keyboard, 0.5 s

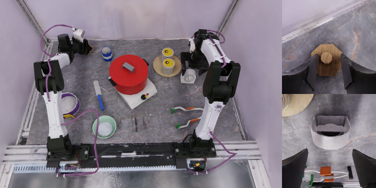R 293 807 565, -2 99 16, 100 2 -2, 87. L -340 864 806, 44 36 82, 88 -1 -47, 45. Camera 903, 1 88 47, 100 -1 0

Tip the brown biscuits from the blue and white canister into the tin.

L> d9 r53 s29 i8 e9 l5
